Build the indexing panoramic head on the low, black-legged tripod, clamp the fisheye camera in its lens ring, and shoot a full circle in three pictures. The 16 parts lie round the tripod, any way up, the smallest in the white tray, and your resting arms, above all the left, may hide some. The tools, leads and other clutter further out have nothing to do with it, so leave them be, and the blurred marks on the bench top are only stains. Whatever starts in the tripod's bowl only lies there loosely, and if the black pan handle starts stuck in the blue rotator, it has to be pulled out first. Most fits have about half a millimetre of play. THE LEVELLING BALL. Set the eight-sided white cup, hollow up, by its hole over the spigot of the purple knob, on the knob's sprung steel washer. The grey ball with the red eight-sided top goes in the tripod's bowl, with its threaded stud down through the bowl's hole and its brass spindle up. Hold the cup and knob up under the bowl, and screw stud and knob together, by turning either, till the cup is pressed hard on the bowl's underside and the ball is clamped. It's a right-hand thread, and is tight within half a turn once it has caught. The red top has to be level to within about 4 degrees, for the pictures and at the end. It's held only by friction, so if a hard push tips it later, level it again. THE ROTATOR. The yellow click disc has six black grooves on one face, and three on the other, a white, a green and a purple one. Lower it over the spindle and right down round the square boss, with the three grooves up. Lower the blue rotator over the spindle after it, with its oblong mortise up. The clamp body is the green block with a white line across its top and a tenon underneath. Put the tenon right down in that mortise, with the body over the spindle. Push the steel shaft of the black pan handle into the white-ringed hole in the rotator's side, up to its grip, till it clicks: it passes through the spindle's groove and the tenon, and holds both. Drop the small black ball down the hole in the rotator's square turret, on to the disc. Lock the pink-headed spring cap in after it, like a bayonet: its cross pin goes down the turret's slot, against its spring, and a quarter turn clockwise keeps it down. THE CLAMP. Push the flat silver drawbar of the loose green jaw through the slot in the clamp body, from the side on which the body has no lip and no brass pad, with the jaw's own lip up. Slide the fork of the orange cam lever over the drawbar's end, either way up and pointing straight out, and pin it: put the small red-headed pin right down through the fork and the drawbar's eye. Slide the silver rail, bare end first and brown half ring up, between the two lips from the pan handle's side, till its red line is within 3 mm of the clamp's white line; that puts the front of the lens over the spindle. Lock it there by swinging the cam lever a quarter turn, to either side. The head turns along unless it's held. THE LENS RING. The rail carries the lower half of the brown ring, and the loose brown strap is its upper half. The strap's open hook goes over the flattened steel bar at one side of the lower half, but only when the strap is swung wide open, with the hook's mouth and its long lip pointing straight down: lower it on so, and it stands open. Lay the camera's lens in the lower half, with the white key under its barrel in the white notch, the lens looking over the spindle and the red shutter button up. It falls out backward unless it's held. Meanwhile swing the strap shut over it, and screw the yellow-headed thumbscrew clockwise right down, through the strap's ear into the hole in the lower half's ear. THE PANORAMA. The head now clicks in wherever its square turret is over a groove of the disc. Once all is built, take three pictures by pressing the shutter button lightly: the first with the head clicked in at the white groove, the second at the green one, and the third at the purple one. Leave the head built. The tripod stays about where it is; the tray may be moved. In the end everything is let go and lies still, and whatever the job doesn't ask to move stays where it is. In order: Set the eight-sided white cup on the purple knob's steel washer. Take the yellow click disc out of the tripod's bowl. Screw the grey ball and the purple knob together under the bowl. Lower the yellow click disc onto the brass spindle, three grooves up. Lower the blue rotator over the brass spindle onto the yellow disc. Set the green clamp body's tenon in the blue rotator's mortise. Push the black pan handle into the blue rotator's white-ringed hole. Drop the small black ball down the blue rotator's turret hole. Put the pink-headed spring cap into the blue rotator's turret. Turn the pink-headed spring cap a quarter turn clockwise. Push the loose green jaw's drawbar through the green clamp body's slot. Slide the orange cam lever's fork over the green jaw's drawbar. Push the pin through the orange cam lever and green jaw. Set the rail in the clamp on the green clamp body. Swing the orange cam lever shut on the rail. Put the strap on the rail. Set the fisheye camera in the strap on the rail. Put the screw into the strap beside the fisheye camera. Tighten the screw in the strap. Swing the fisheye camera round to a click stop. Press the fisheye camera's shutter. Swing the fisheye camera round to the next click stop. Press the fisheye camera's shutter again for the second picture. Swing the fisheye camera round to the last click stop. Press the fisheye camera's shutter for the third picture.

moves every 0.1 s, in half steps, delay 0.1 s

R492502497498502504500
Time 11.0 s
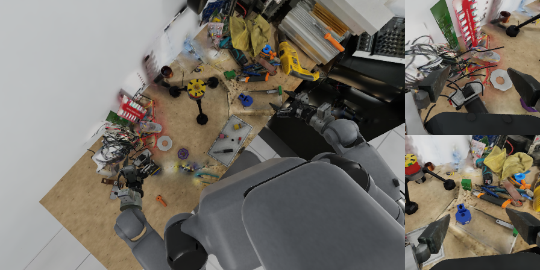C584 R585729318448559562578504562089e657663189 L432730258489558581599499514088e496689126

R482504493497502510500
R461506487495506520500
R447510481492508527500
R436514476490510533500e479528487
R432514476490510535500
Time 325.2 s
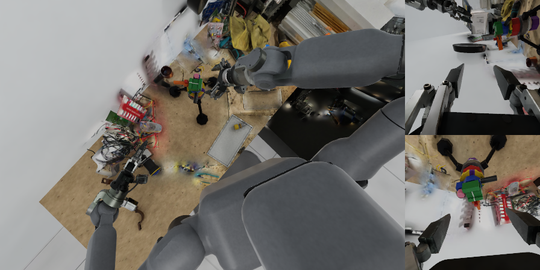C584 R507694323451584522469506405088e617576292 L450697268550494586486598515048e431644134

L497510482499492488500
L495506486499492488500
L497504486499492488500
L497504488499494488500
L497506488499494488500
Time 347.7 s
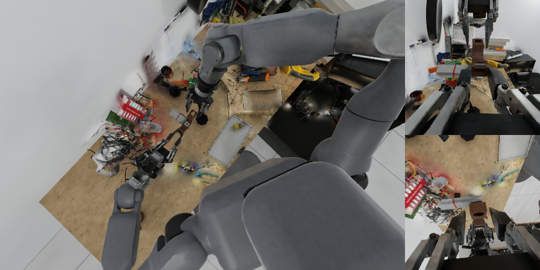C584 R492693290469586460578499438041e591581303 L483697278563500578578502437024e434662135

hold
R502502500
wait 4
R502500500500500500460
R502500500500500500460
R500500502500500500470
R500498502500500500477
R500498502500500500477
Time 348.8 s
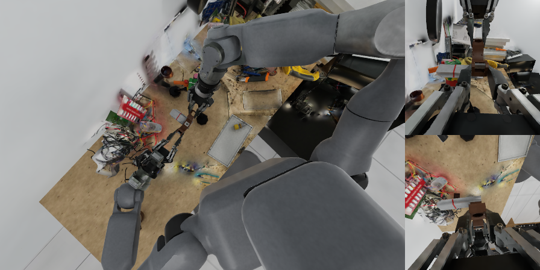C584 R492693290469586459578499438024e592581304 L483697278563500578578502437024e434662135

R500498502500500500477
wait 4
L500500500500500500514
L500500500500500500512
L500500500500500500511
hold
hold
hold
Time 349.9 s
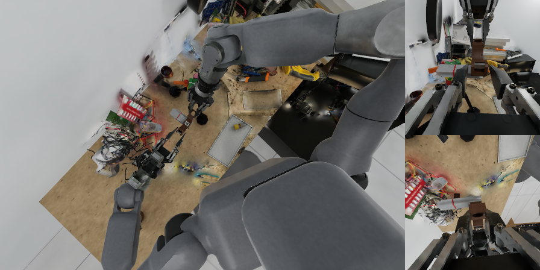C584 R493693290469586460578499438024e592581304 L483697278563500578578502437035e434662135

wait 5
L493500492
L489500487
L483500481
L483500479
L483500483
L485500487
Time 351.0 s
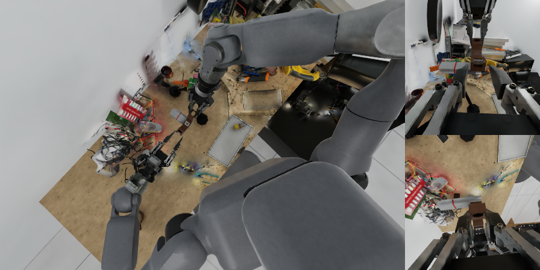C584 R493693290469586460578499438024e592581304 L481696274563500578578502437035e437661132

L487500489
L491502493
L493500492e515508491
L493500490e517508489
L489500493
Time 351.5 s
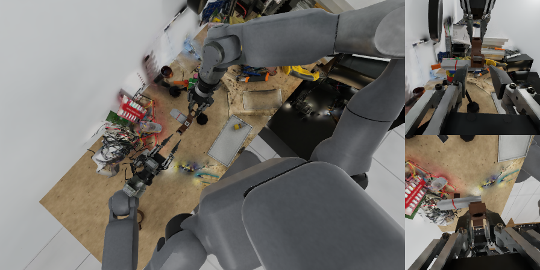C584 R493693290469586460578499438024e592581304 L479697271563500578578501437035e440661130

L489500493
L494500494
hold
hold
hold
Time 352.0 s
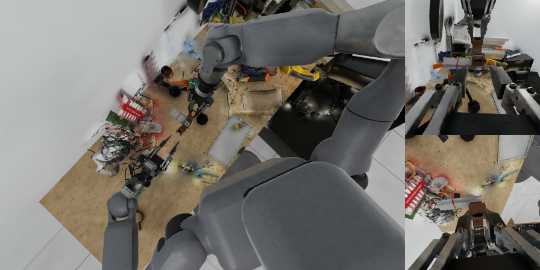C584 R493693290469586460578499438024e592581304 L477697270563500578578502437035e442661129

R502504500500504502490 L498500494500500498500
R502506502500510502490 L493502488498500496500
R508510503498520504490 L488508477491500491500
R511516507498528506490 L488514469487500485500
R516520507496534504490 L488522467483502479540
R518520505494536504490 L490526467478502475540
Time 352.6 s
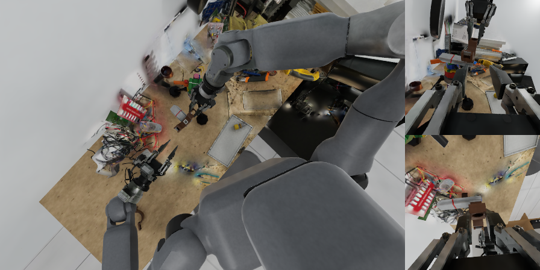C584 R492695291459584465567502425024e598582303 L476697265563499577577491437040e443659127

R518520505496536506490 L490528475476502474540
R518522503496534506490 L491526483476502474524
R518522501496534506490 L492528497478504471513
R518522503494536506490 L492528505478504471505
R518522503494536506490 L489528523476504474500e439490546
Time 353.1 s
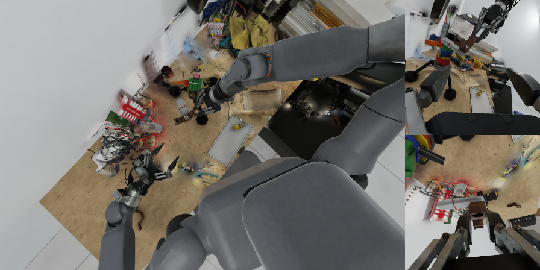C584 R495699294444580479539503408024e610585303 L473703261564498576570460440087e438655130

R516522503496536506490 L488526537476504474500e430490559
R518524499496534506490 L487528553478504473500
R518524497494534506490 L486528563478502473500
R512518495494520502490 L491520541485502487500
R510516495496516502490 L493518543487502489500e469514544
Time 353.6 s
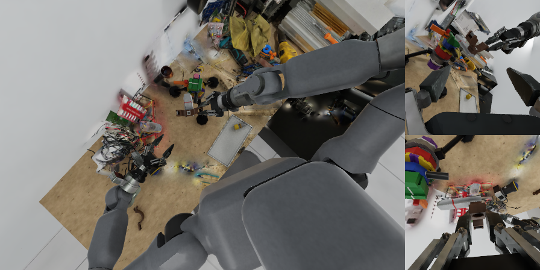C584 R498704296435576497507502400024e619590304 L470708273566497575555434449087e423657145

R508514505498522504490 L490518557485502481500
R512516497496522504490 L488516559487504485500
R510514499496516502490 L487512551491500489500e532596502
R508512501496510500490 L489508545493500490500e542596497
R506510506498508502490 L489504539495498490500
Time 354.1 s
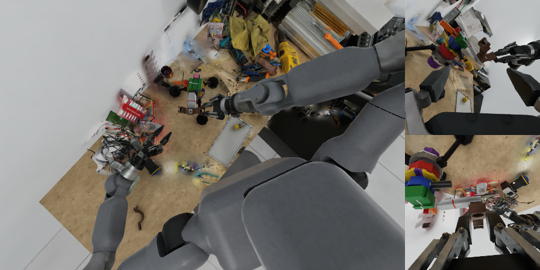C584 R500706298433574506491501400024e620592305 L468712285567496574544422456087e424670151

R504508506498508502490 L488502535496500494500
R506508502498506500490 L496506524496500494500e528556506
R504506502 L495504518496500496500e538560499
R502504502 L493502516
R502504504498502500490 L491500517498500498500
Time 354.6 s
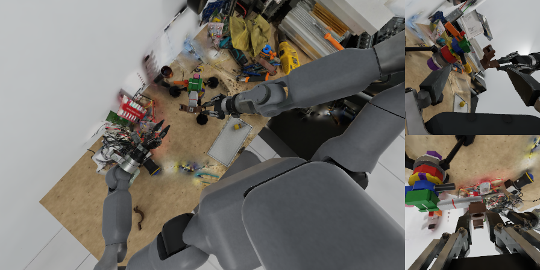C584 R500706299433574509487500401024e621593305 L467713290567495575540418459087e430683152

R502504506 L495504514e523536509
R502504506 L497506514e528540506
R500504506 L495500514498498498500
R500504504 L495498512
R502504502 L498500506
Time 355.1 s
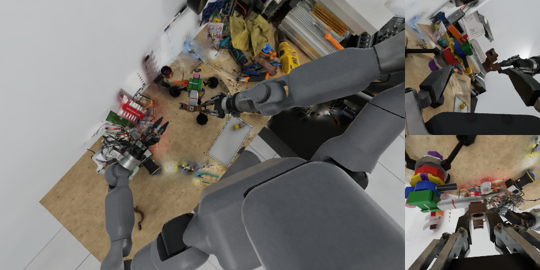C584 R500706300433573509486500401024e621593305 L466713293566495575539417460087e434689153

R502504500 Le506510504
Le506510502
hold
hold
hold
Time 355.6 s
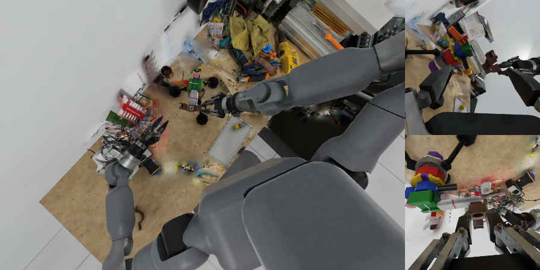C584 R501707300433574509486499401024e622594305 L466713294566495575539417460087e435690154

hold
hold
hold
R500500504502502502490
R500500506502502504490
R502502504
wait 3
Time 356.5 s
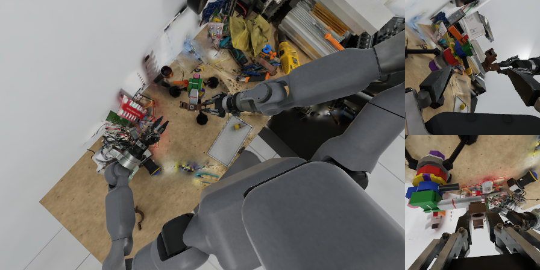C584 R501707301432572510486500401024e622594306 L466713294566496575539417460087e435690154

hold
R502500500
R502502502
R502502504
R502500506
R501500508
R501500510
R501500512
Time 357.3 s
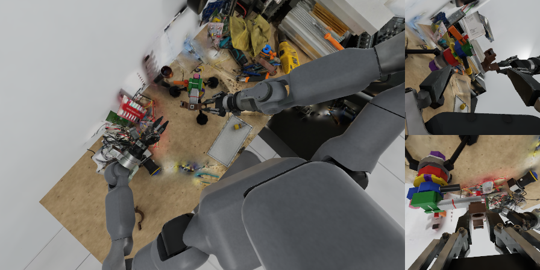C584 R501707302432572510486500401024e623595306 L466713294566496575539417460087e435690154

R503500514
R503500516
R505500518
R505500518
R505500516
